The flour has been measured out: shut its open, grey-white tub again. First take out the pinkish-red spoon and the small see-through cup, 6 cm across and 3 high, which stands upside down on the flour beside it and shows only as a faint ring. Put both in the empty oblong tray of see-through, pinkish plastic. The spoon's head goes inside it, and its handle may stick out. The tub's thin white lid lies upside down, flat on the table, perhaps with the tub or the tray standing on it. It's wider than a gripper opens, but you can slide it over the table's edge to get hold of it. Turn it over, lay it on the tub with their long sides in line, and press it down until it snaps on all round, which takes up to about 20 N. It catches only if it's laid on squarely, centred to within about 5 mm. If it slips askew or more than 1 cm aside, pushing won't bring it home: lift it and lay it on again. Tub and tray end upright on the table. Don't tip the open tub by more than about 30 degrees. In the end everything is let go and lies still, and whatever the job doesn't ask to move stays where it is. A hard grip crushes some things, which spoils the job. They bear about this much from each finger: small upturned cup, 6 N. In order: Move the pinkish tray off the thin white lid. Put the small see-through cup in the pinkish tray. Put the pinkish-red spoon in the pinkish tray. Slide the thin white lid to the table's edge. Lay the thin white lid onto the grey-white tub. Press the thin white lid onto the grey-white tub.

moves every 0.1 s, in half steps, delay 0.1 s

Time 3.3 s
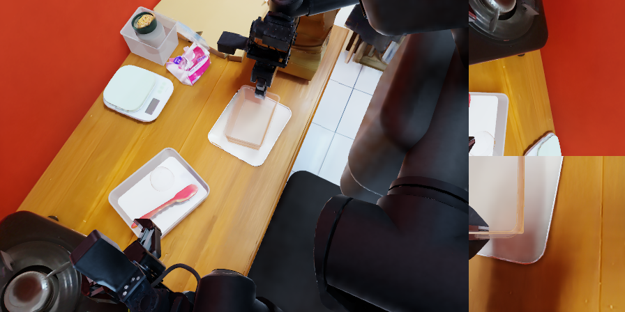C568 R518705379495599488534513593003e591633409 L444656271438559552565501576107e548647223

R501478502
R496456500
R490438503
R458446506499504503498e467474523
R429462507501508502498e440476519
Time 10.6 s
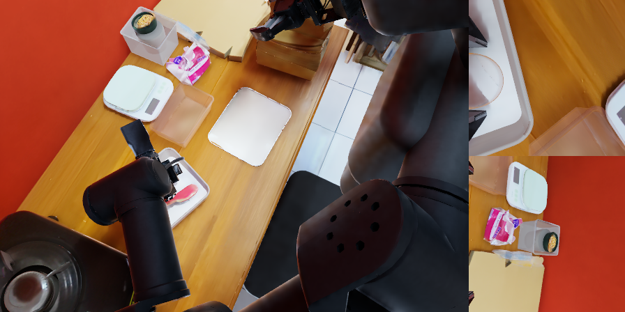C568 R510653400423558528532497595107e618586427 L453707318484594530588500547067e488630236

L503502501500500500495
L502502499499500498495
L502500499500500500495
L500498500500500500495
L500498500500500500495
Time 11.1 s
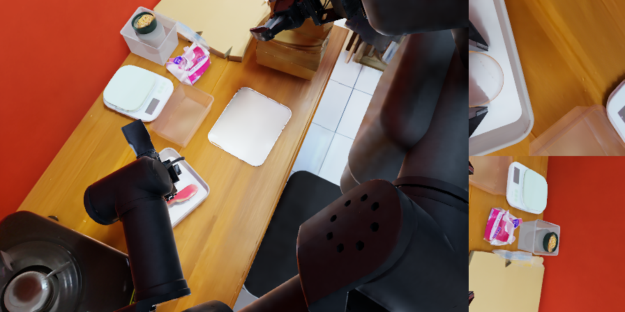C568 R510653400423558528532497595107e618586427 L453708319484594530588500547059e488631236

L500500500500500500495
L500500500500500500495
L500500500500500500495
L500500500500500500495
L500488500500500500509
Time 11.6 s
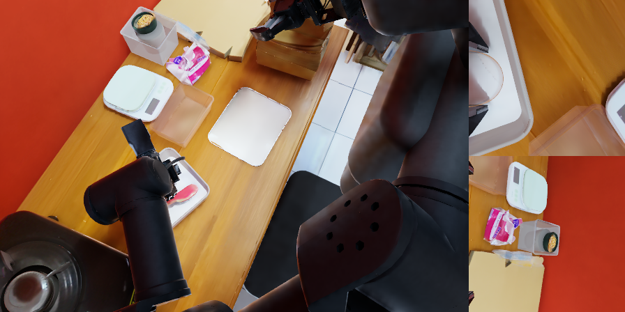C568 R510653400423558528532497595107e618586427 L453707319484594530588500547057e488630236

L500474500
L498440501
L495414503
L493410521504494503500e480484510
L498420537504486503500e484492526
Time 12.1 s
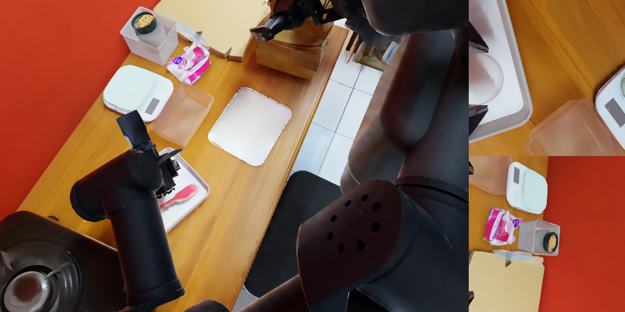C568 R510653400423558528532497595107e618586427 L455695319484594529588500548057e487630237

L508452565501474502500
L516476588500462500500
L532500612503454496500
L536514616503450496500e533536596
L543522615501454497500e534526595
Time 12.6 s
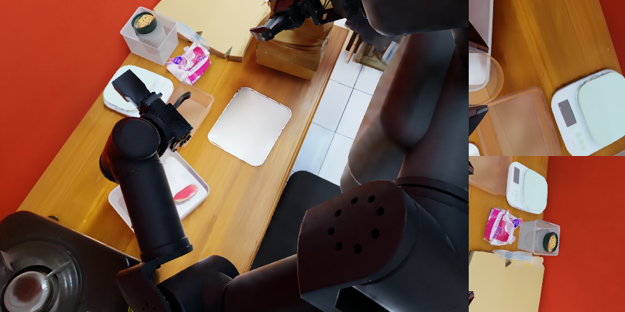C568 R510653400423558528532497595107e618586427 L457687338474594523568501574057e489635253

L540524610499460498500
L527528585501478497500
L519534555501494497500
L504520521
L505504509e489492501
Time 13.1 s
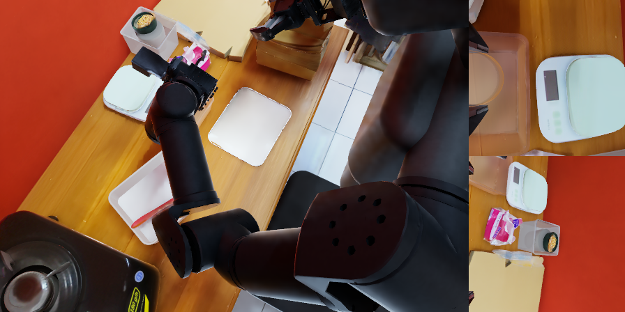C568 R510653400423558528532497595107e618586427 L463694359471594516549500587057e495638271

Le487492496
L496498500
hold
hold
L500520500
L499542498
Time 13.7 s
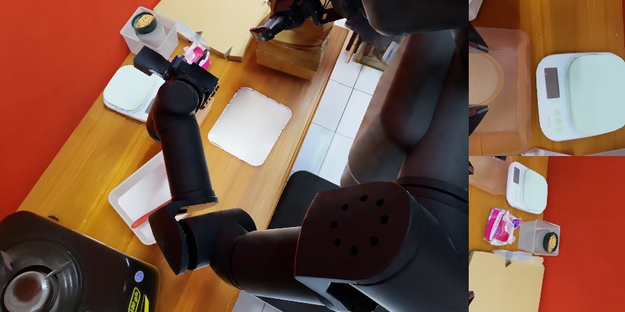C568 R510653400423558528532497595107e618586427 L464694359470594517549500587057e494638271

L502560495
L504566496
L505560497
L505554497e496496502
L505538497e493494499
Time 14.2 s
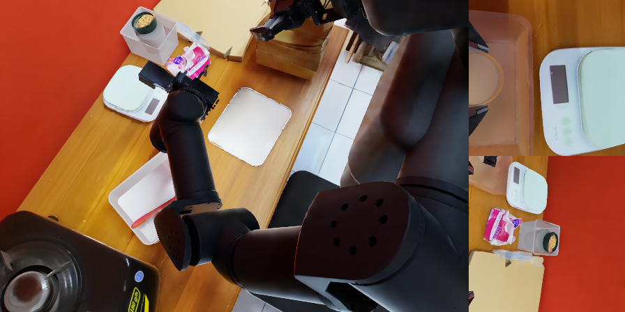C568 R510653400423558528532497595107e618586427 L463708360471594517549499587057e496638272

L497522495
L496508497501498502514
L497504499501498502512
L502502499500500500508
L504502498e493494499
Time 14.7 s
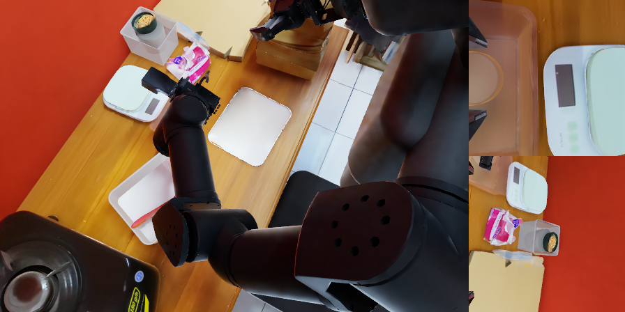C568 R510653400423558528532497595107e618586427 L463711359470594517548500588067e495638272

L504502498
L496500497
hold
hold
hold
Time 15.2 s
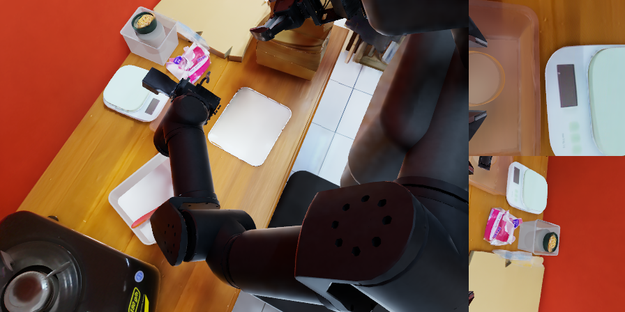C568 R510653400423558528532497595107e618586427 L463712359470594517548500588068e494637272

hold
hold
L500484500
L500466500
L498428501
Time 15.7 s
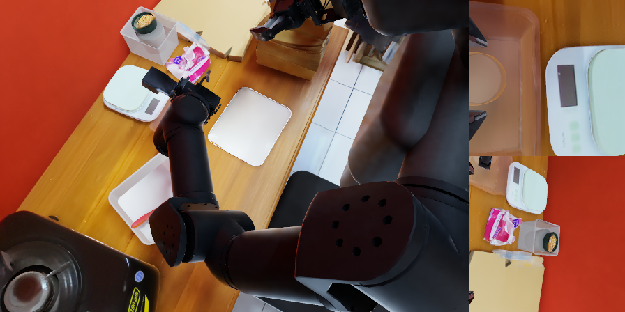C568 R510653400423558528532497595107e618586427 L464710359470594517548500588068e493637271

L498398501
L494394496503510501500
L491404487504518503500
L481436463504534503500
L480460447507550501500e445452431
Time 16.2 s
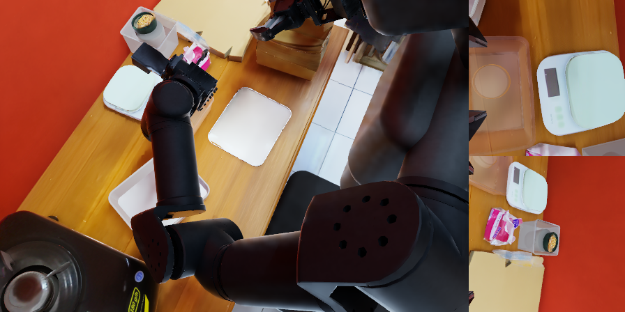C568 R510653400423558528532497595107e618586427 L464687356474594523561498579068e487632263

L470482428506560504495e445444418
L472492422505566506495
L474496417504568504495
L475496419505568502495
L475494416505572502495
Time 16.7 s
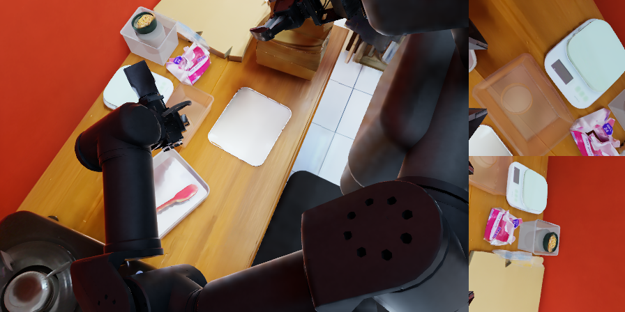C568 R510653400423558528532497595107e618586427 L459685340489591539592495539063e477620246

L478496412504576504495e478416408
L486498429502556504500e487436430
L489500420501562502495e495438428
L485502418504568503495
L481504413505570502495
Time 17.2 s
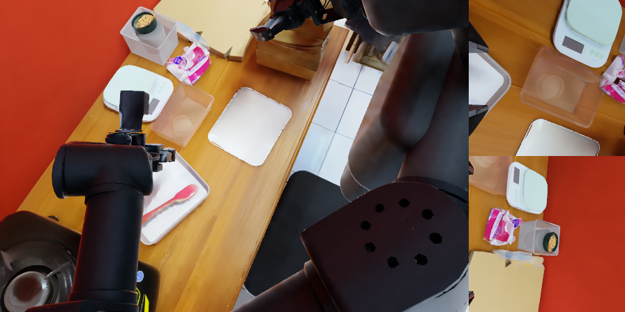C568 R510653400423558528532497595107e618586427 L455684324511589545599496484056e474606230

L480506412504568500495
L475506410504566503495
L474506412504566503495
L473524420503548501495
L474540426503534501500e506526504
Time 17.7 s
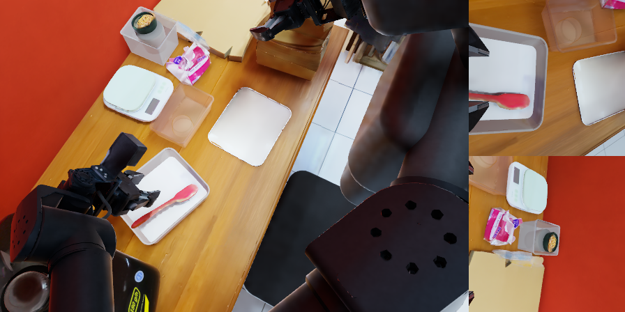C568 R510653400423558528532497595107e618586427 L451684303536587535570500428048e476600221

L485548445500516500500e509530504
L493546463
L499528485
L501512493
L502504499
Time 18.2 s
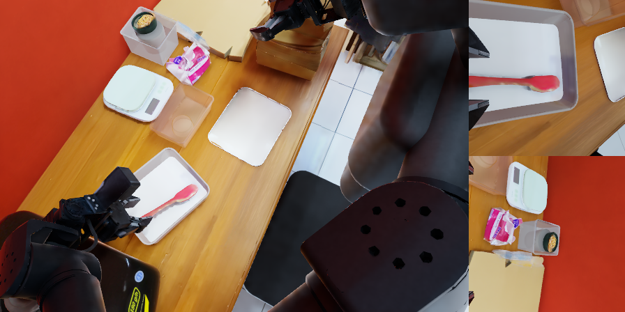C568 R510653400423558528532497595107e618586427 L448692293539587531562500421046e477604221

hold
hold
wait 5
L507510505500500500495
L512518510500500500495
L522534513499500498490
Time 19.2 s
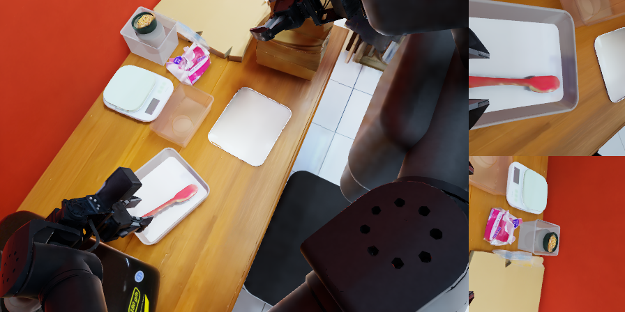C568 R510653400423558528532497595107e618586427 L449694294539587531562501421042e477605222

L528544515499498498492
L527546513499500498491
L523542511499500498495
L516528510
L512520505
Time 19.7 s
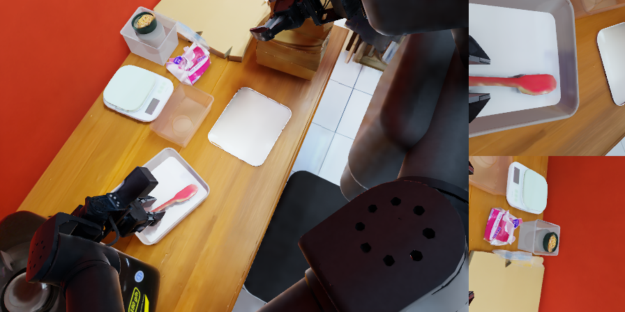C568 R510653400423558528532497595107e618586427 L454703298539586532562500422032e477609225

L503510501500500500468
L502504499500500500468
L499500498500500500480
L500500500498500501488
L500500500498500501488
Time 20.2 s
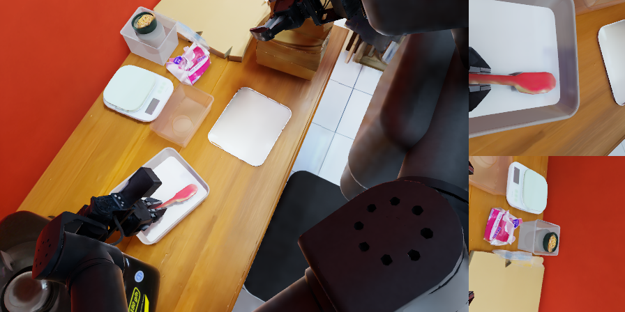C568 R510653400423558528532497595107e618586427 L455705298539586531562500422013e477610225

L500500500500500500488
L500486500
L500470500
L496434502
L495406503
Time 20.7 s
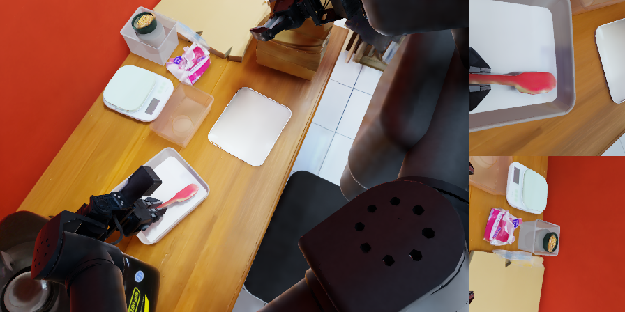C568 R510653400423558528532497595107e618586427 L456701297540586531562499422013e477608224

L492400520502496504490
L496410536500494504490e502478481
L501440573498490505490e492502515
L504468601496484506490
L513488623494484505490
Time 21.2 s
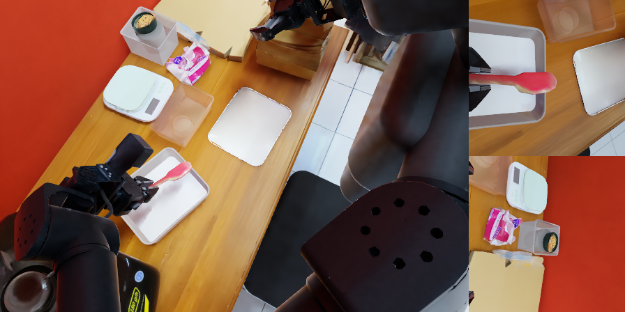C568 R510653400423558528532497595107e618586427 L454683307535588531568499427013e476603222

L508490635495482507490
L508492639495480507490
L509494637495480507490
L506496636495480507490e497534627
L507496633495480507490e509532632
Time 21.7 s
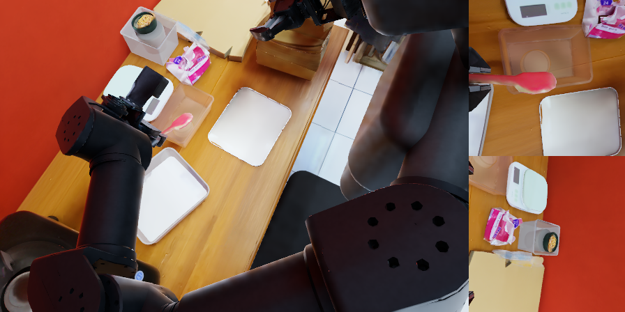C568 R510653400423558528532497595107e618586427 L456683339523592531581499441013e471609246

L513510605496486502490
L509522576
L497516535
L501506511
hold
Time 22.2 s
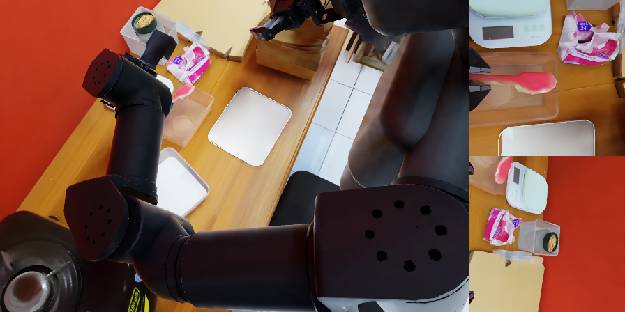C568 R510653400423558528532497595107e618586427 L457686359519593530585500448013e473614267

hold
hold
L498522496500498500490
L497544495
L502560495
L503562496
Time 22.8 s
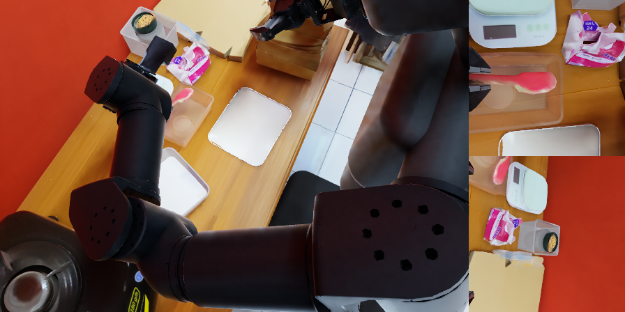C568 R510653400423558528532497595107e618586427 L456693359518593531586500448013e475616268

L504556498
L503552496
L502536499
L501524497
L500508500498500501514
